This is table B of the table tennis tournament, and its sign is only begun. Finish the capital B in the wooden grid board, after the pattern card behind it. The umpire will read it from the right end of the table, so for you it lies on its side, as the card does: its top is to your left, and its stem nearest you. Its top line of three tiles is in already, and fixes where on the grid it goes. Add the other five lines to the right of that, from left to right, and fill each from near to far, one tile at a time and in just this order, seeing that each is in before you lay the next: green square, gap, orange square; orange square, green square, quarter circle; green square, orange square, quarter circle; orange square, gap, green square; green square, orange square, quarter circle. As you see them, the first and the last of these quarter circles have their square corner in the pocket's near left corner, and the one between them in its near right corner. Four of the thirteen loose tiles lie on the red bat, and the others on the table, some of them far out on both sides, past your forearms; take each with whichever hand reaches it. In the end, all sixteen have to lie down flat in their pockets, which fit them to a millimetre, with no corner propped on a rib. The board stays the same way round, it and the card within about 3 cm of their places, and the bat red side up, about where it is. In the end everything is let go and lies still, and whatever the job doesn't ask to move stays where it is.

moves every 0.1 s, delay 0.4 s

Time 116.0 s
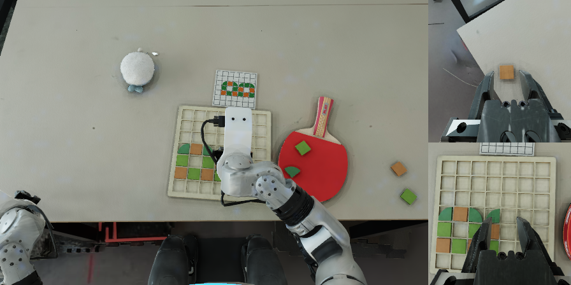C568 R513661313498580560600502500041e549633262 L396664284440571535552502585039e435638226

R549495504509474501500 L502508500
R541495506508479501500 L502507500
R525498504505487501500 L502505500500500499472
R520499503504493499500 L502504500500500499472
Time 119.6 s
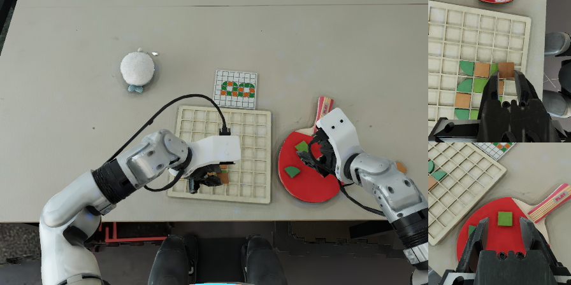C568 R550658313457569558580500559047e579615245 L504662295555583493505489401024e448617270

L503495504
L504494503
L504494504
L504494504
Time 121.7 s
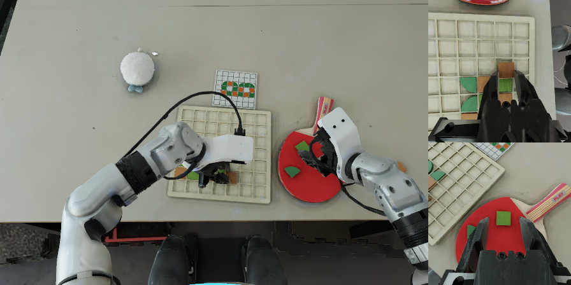C568 R550658313458569558581500559047e579615245 L508666297553584487495488401024e455618273

L503499501
L504499501
L503499502
L503499502
L503499501
L503499501
L503499502
L503499502
L503499502
L503499501
L503499501
L507499503
L510500505
L509500505
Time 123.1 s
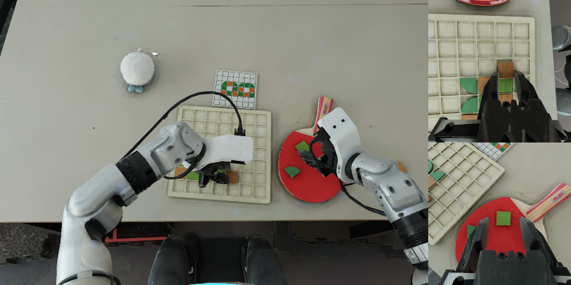C568 R550658313458569558581500559047e579615245 L508666297553584487494488401024e455618273

L507500504
L505500503
L505500503
L504500502
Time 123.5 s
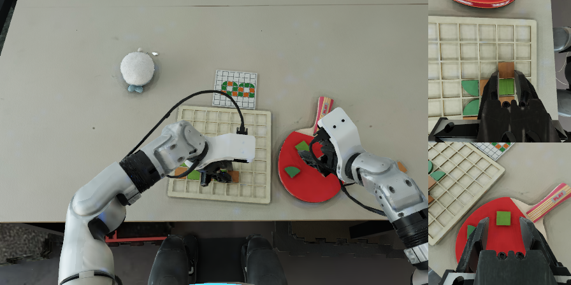C568 R550658313458569558581500559047e579615245 L509666298553584487494488401024e457618273

L504500502
L504500502
L504500502
L504500502
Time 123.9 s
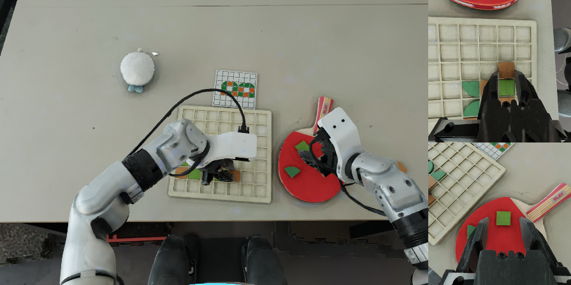C568 R550658313458569558581499559047e579615245 L510666298553584486494487401024e458618273

L504500502
L503500502
L504500502
L504500502
L504500502
L503500502
L505500502
L506500501
L506500501
L505500501
L505500501
L505500501
L505500501502499500514
L505500501501499500510
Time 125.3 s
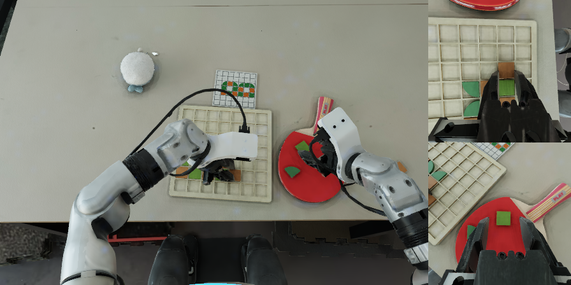C568 R550658313458569558581499559047e579615245 L510666298553584487494488401024e458618273

L505500500501499500506
L504498499
L504498499
L504498499
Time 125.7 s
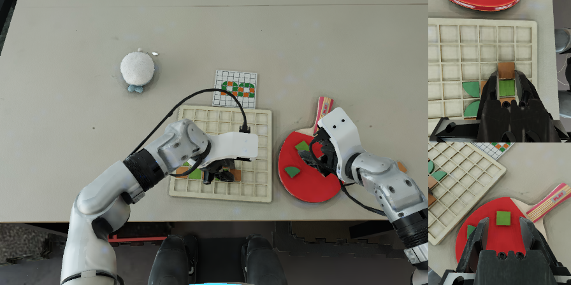C568 R550658313458569558581499559047e579615245 L511667298553584488495489401029e458618273

L504498499
L504498499
L504498499
L503498499
L502498499
L502499500
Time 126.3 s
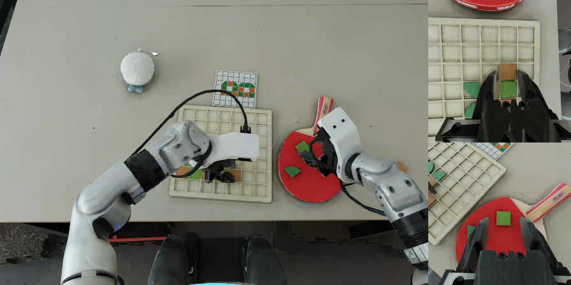C568 R550658313458569558581499559047e579615245 L511667299553584489496490401033e458618273

L502499500
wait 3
R500503500500501500492 L497488501501499499500
R500507500500501500492 L494478501501498498500
R499511500500502501495 L477465505501490496500
R499513500 L463459508502482493500
R499514500 L445463511504475491500
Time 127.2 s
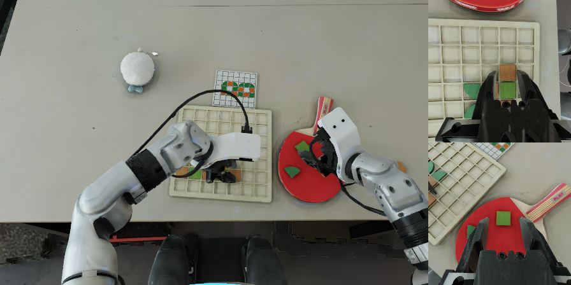C568 R550658313458569558581500559045e579615245 L511667298552584489496489401033e458618273

R500512500 L440469509505472489500
R499511500 L435475512507470489500
R499509499 L434478514509469490500
R498507499 L436481516511471491500
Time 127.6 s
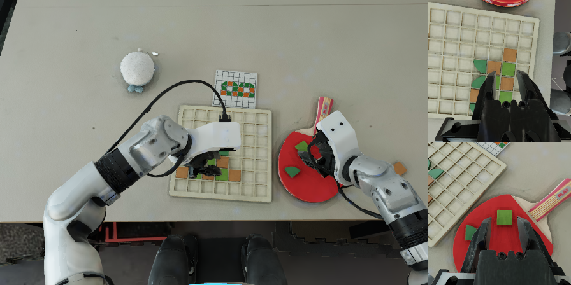C568 R550661313458569559582500558039e578617245 L500658301556583499511491401033e447615270

R498505499 L438483517512472492500
R498503499500500500472 L450484517511477493500
R498503499500500500472 L460486515510481495500
R497503498499500500484 L474488512508488497500
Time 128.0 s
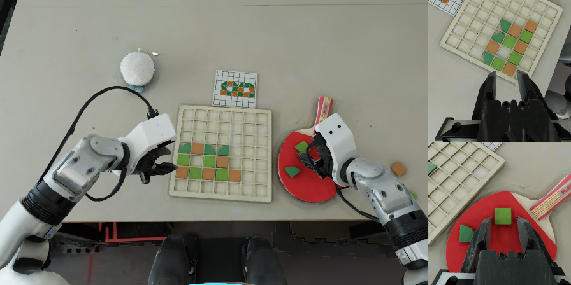C568 R551664313459569560582500557039e578618245 L476654302558577525546494412033e430615255

R497502498499500500489 L482491508505492498500
R497503498499500500489 L490492505504496499500
R497503498499499501489 L493494503502498500500
R491493498498495501490 L494495502
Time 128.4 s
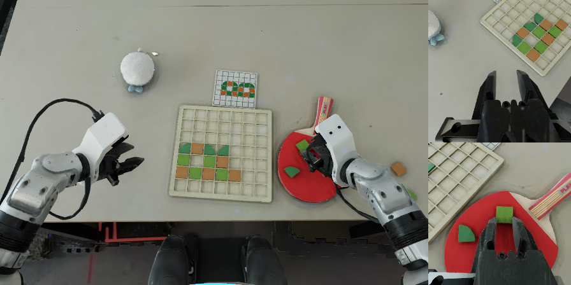C568 R551664314459569560582499557024e578619245 L460652306553571547568498426033e424614244

R486484498497492500490 L495496501
R469479498493481499490 L495497501
R454481497490472498490 L496497501
R444492495487464496490 L496497501
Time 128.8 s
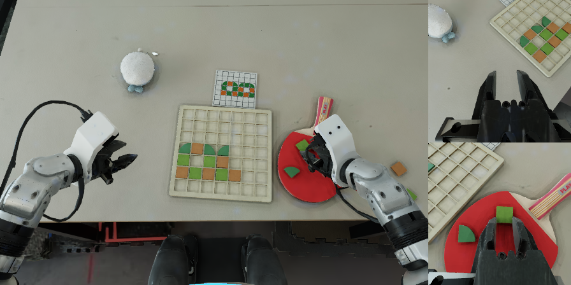C568 R551664314459569560582499557024e578618246 L458651307552568551571499429033e423614242

R444504493486462493490 L496497501
R447514493487462491490 L496497501
R452518493488464490490 L496497501
R463521495491471491490 L496497501
